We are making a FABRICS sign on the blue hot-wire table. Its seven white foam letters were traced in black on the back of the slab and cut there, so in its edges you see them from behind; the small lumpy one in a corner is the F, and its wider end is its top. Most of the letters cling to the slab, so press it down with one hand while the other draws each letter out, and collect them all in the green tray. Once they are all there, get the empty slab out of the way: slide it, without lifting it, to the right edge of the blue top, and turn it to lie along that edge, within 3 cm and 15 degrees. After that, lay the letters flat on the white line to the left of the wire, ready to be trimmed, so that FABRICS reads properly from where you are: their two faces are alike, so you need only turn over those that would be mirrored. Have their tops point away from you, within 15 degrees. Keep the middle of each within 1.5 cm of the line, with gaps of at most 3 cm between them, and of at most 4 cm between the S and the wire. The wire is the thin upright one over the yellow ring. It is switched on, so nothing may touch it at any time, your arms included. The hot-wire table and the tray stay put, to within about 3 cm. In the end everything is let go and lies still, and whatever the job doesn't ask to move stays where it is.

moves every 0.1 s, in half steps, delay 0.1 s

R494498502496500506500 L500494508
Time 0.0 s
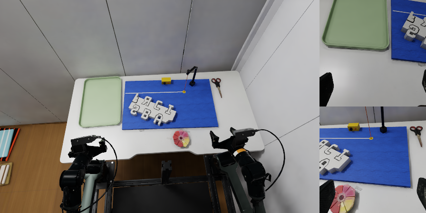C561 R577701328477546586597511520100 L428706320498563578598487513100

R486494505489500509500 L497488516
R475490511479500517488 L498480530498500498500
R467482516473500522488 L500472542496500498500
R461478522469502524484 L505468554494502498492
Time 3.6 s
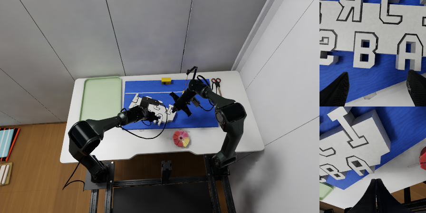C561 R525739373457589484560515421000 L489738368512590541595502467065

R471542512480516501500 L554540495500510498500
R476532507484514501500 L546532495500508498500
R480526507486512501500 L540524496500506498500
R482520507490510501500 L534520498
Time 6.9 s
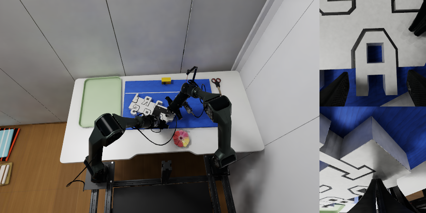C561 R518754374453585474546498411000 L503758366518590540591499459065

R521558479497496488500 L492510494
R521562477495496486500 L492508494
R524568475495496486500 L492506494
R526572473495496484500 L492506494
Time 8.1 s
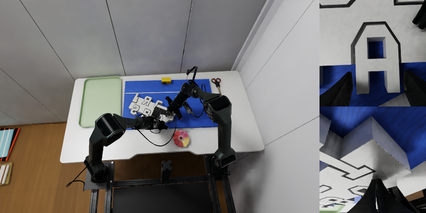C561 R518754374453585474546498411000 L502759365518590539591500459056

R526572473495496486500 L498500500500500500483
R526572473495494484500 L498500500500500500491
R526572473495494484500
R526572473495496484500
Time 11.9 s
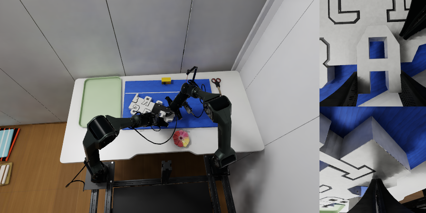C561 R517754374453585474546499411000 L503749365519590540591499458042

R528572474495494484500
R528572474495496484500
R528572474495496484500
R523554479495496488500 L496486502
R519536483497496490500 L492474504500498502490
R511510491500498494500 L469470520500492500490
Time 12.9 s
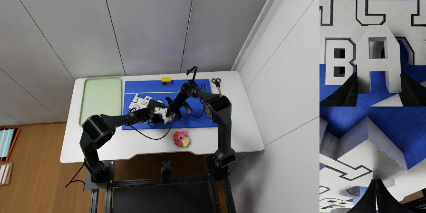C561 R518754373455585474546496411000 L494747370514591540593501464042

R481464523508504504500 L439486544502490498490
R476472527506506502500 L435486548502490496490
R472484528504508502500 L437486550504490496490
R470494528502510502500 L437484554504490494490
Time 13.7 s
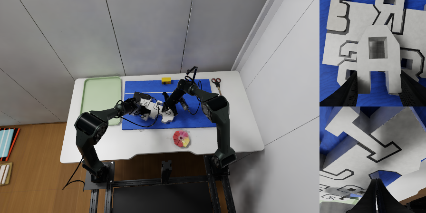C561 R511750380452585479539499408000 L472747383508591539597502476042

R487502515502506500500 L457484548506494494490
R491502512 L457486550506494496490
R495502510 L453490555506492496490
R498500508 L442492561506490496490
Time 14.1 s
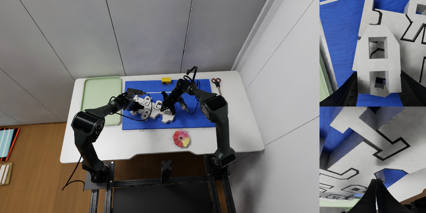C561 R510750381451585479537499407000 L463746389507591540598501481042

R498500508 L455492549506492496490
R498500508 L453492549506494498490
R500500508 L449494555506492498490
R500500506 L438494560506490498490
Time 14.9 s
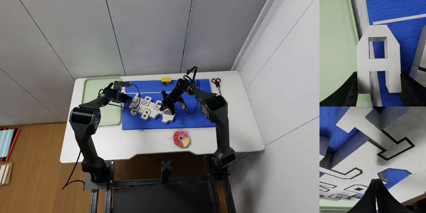C561 R509750382451585481537500407000 L444748403504591542600500491042

L451496541504492500490
L451498543502492500490
L445500547502488500490
L451500543504490500490
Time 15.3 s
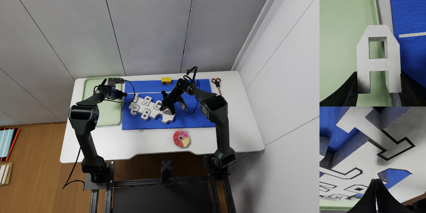C561 R509750382451585481537500407000 L435749410501591541600500496042

L452506539504488500490
L456512539504488500490
L470508530504492498490
L483518521504494498490
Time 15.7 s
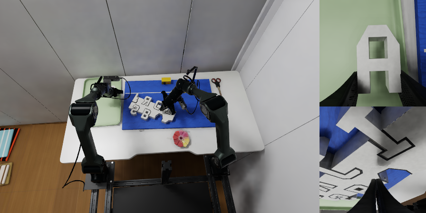C561 R509750382451585481537500407000 L428752414498591541600500503042

L495522514
L499526516
L501520516506500500490
L501516514
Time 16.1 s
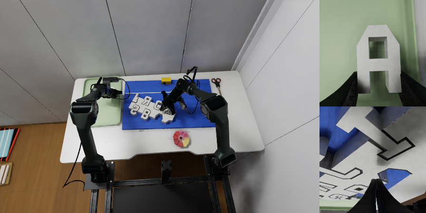C561 R509750382451585481537500407000 L427757415498591541600500504042

L499514512
L499510512506500500490
L501510512506500500490
L499510510
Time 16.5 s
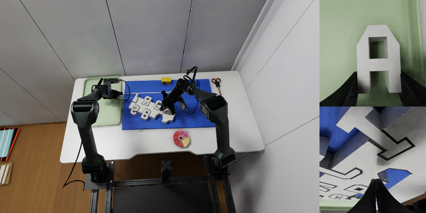C561 R509750382451585481537500407000 L427760415498591541600500504042

L499508510
L500506508
L499502510
L499498510
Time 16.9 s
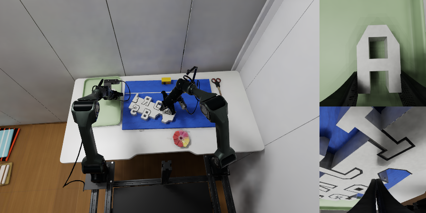C561 R509750382451585481537500407000 L427762415499591541600500504042

L500498508
L500498508
L500498508504500500517
L500498506504500500517
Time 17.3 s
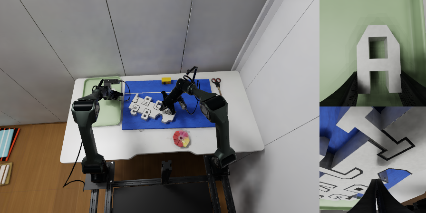C561 R509750382451585481537500407000 L427762416499591542600500504045

L500498504502500500513
hold
hold
hold
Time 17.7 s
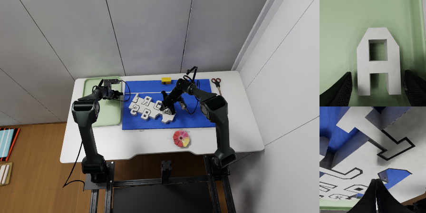C561 R509750382451585481537500407000 L427762416499590543600500504057

L500480500
L500462500
L502438496
L506416496
L527420484498508502500
L546434469494514502500
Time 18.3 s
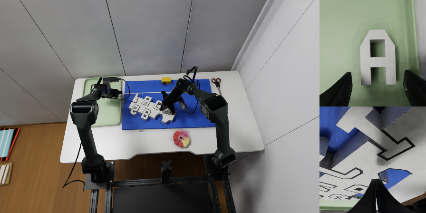C561 R509750382451585481537500407000 L427753415498591542600500504057

L565456454492518502500
L576470442490520501500
L567480446490518503500
L567482446492518504500
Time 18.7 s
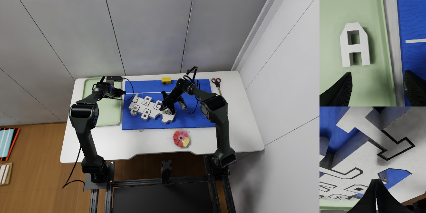C561 R509750382451585481537500407000 L438748408502592538600500495057

L567484446492516504500
L569484444492516502500
L572486440492516502500
L572488440492516502500
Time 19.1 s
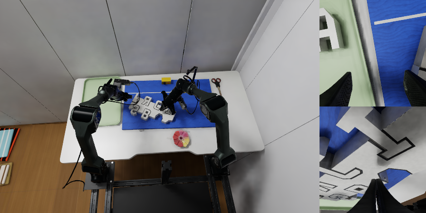C561 R509750382451585481537500407000 L449746400504594535599501486057

L570490440492514502500
L570492440492514504500
L570494440492514504500
L570494440492516504500
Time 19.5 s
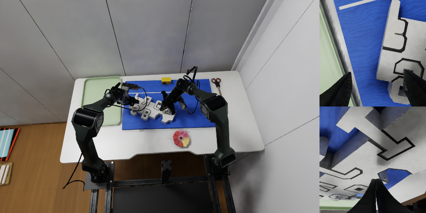C561 R509750382451585481537500407000 L460746392506595531598501478057

L570496440490516503505
L568498440490516503505
L561500444492514502500
L553502449492514502500
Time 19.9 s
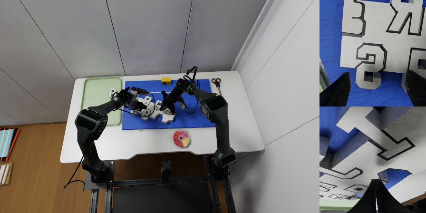C561 R509750382451585481537500407000 L472746383507596526595501470062

L543504456494512502500
L534502464494510504500
L528504470494508504500
L522504473494508502500
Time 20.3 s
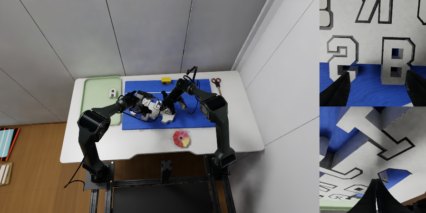C561 R509750382451585481537500407000 L478747378508597523594500465062

L517504479494508502500
L515506481494508504500
L515508481494508504500
L517508481494508502500
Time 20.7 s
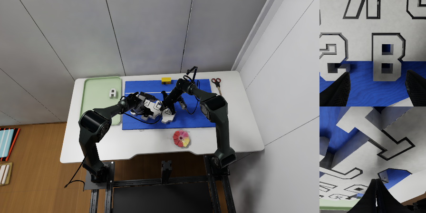C561 R509750382451585481537500407000 L480748376508597521592501462062

L517506483494506502500
L515504485496506502500
L511502489
L506500492
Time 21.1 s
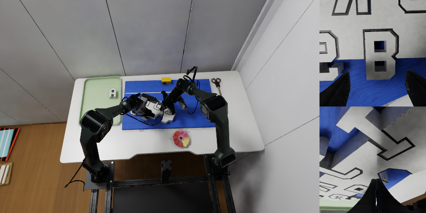C561 R509750382451585481537500407000 L482749375508598520591501459062

L504500494
L504500494
L504500494
L502498496
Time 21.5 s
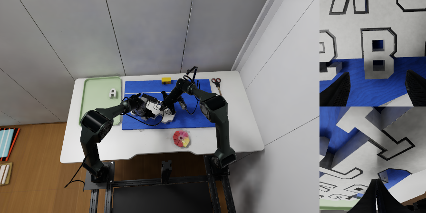C561 R509750382451585481537500407000 L482749374508598520591501459062

hold
hold
hold
hold
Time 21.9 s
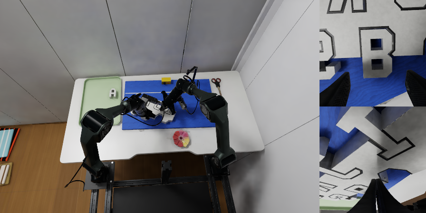C561 R509750382451585481537500407000 L482749374508598519591501458062

R500510500 L500514500
R500520500 L500528500
R502536498 L502548500
R504546494498500498500 L500562500
R509552485496498494500 L500556500
R513550479494498492500 L498540502
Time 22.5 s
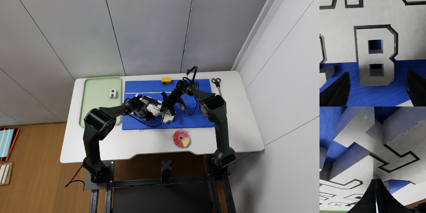C561 R509754382452585481537500407000 L483757373508598518591500458062

R515546479492498492500 L500522502
R518554473493496490500 L498512502
R522562469491496487500 L496508502
R524568467489496487500 L496506500
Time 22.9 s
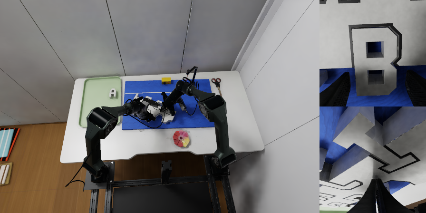C561 R509754382452585481537500407000 L483759374508598518591500459062

R524570467489496487500 L496504502
R524570467489496487500 L496506500
R526574465489496485500 L496504502500500500492
R528578462487494485500 L498502500500498500492
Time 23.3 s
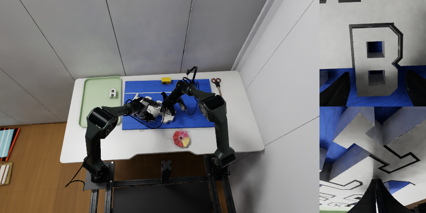C561 R509754382452585481537500407000 L483760374508598519591500458059

R528584460487494483500 L498500500500498500495
R531586458487494483500
R530586460487494483500 L500500502500500500483
R531586458487494483500 L500500502500500500483
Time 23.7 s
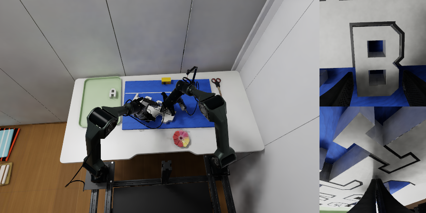C561 R509754382452585481537500407000 L483760373508598518591500459046

R530584460487494483500 L500500502500500500491
R530584460487494483500
R530586460487494483500
R530586460487494483500
R531586458487494483500 L502500500500500500480
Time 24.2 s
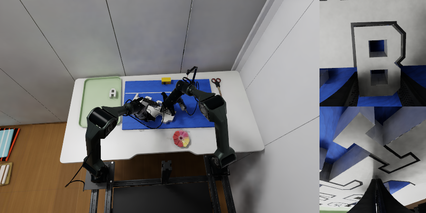C561 R509754382452585481537500407000 L482760374508598518591500459040

R530584460487494483500 L502500500500500500480
R530584460487494483500 L502500500500500500481
R530586460487494483500
R531586458487494483500
R530584460487494483500
R530584460487494483500
R531586458487494483500
R531586458487494483500
R530586460487494483500
R530586460487494483500
R530586460487494483500
R530584460487494483500
R531584458487494483500 L502488500
R530586460487494483500 L504478498
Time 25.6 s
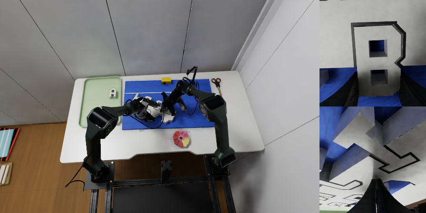C561 R509754382452585481537500407000 L482760374508598518591500459040

R530586460487494483500 L504462498
R531586458487494483500 L502448498
R530586460487494483500 L502442498
R530586460487494483500 L504438500
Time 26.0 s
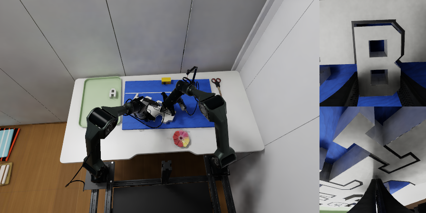C561 R509754382451585481537500407000 L482758373506599516591501459040

R530584460487496483500 L504446504504500494490
R530586460487496483500 L506452508506502494490
R530586460487496483500 L506462506506502494490
R532586462487496483500 L506464508506502494490
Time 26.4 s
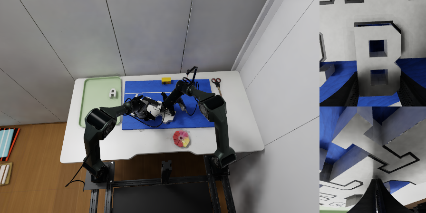C561 R509754382451585481537500407000 L482755372506599516592501460040

R532586462487496483500 L504466508506502496490
R530584462487496483500 L506468508506502496490
R532584462487496483500 L506474508506502496490
R532586462487496481500 L504486504
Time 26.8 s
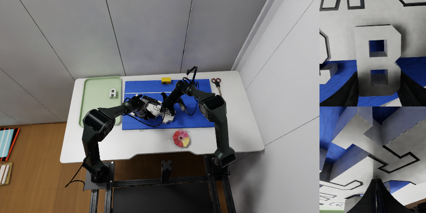C561 R509754382451585481537500407000 L483750374509598520591500459040

R532586460487496481500 L496506496
R532584462487496483500 L494514494
R532584462487494483500 L494512494
R530586462487494483500 L494512494
R532586462487496483500 L494510494
R532584462487496483500 L496510496
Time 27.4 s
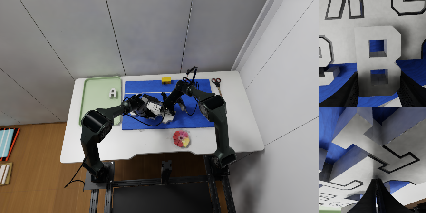C561 R509754382451585481537500407000 L483749374509598520591500459040

R532584462487496481500 L498508498
R532586460487496481500 L498504500
R530586462487496483500 L500502500
R532586462487494483500
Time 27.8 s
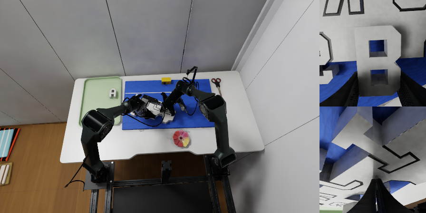C561 R509754382451585481537500407000 L483750373508598519591501459040

R532584462487494483500
R526566467489496485500 L496486502
R522548473491498487500 L492474506
R515522481492498492500 L469470516500494500490
R509498488496500496500 L450468527500490500490
R511498489 L456472527502490498490
R506486492502498498500 L448476533502490498490
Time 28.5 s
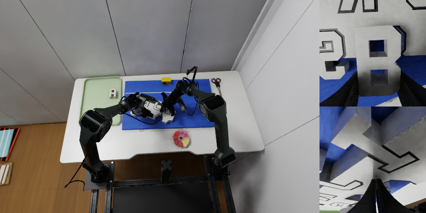C561 R509754382452585481536499407000 L477748376506598518592501462040

R500468498506496502500 L440478536502490498490
R496462502508494502500 L438480536502490498490
R494470500514490505500 L432482540502490498490
R494480498520486503500 L429482542502490498490
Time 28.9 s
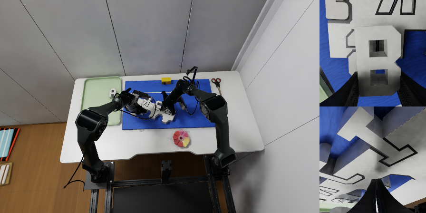C561 R509750382451586483537503407000 L467748380505598518594501466040

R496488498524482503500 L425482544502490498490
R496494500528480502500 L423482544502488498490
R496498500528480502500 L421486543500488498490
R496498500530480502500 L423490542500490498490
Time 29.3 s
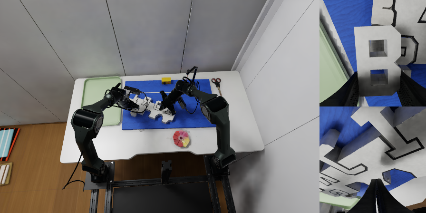C561 R508749382451587489545515412000 L455746387505598520596501472040

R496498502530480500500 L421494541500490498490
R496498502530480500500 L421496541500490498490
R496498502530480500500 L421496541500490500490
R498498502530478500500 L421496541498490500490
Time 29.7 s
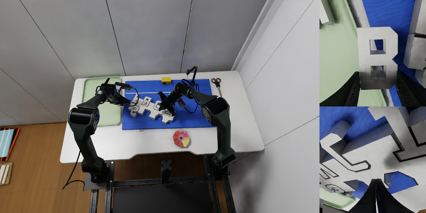C561 R507749382451587497554527420000 L442746394504598521597501477025

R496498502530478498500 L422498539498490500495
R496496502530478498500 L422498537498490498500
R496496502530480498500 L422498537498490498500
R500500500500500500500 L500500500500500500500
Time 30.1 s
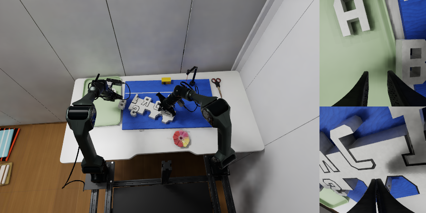C561 R506749382452588504563538432000 L429746401503598521598501483021

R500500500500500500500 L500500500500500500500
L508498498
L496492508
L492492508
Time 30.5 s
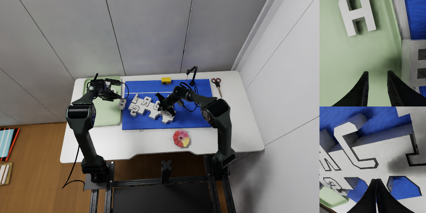C561 R505749382452587505562538431000 L430747400503598519598501482021

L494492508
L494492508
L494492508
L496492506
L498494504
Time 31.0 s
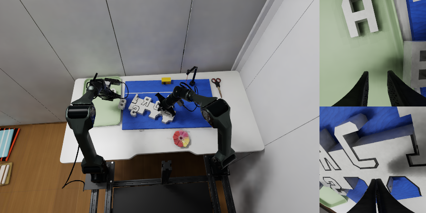C561 R505749382452587504563538432000 L429747401503598520598501483021

hold
hold
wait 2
L517490491502500502504
L535478484504500506500
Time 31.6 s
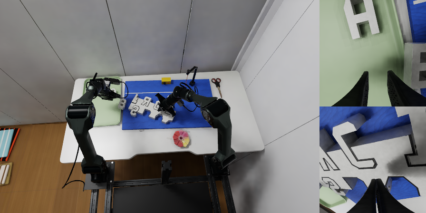C561 R505750382452588504563538432000 L429746401503598521599501483022

L549482479506500508530
L553490479506502508528
L547498483506502508515
L539500486506502506500
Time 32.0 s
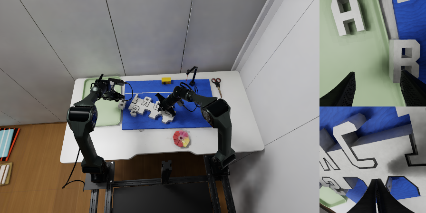C561 R505749382452587504563538432000 L437744398499597522598505483051

L527498492506500506500
L520502493506500504511
L518504495506500504511
L518508495506502502506
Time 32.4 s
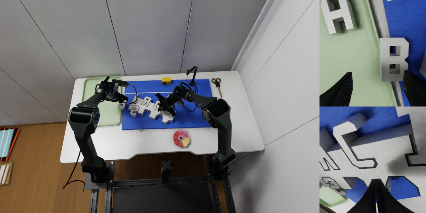C561 R505749382452587504563538432000 L440745397496597524598508483061

L518508495
L518508495504502502500
L518508495
L514506497504500504500
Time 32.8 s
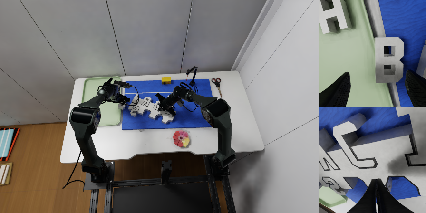C561 R505749382452587504563538432000 L442746396495597525598510483061

L510504497
L506502498
L504502498
L506502498
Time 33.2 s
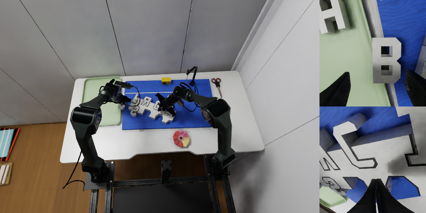C561 R505749382452587504563538432000 L443746396494596526598511483061

L506502498
L504502498
hold
hold
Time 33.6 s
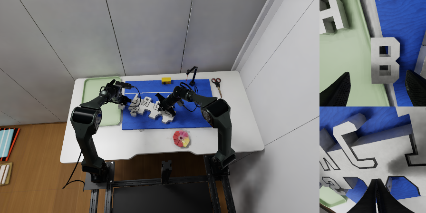C561 R505749382452587504563538432000 L443747396493596526598511483061

hold
hold
L500512500
L502528500
L502546500502502500500
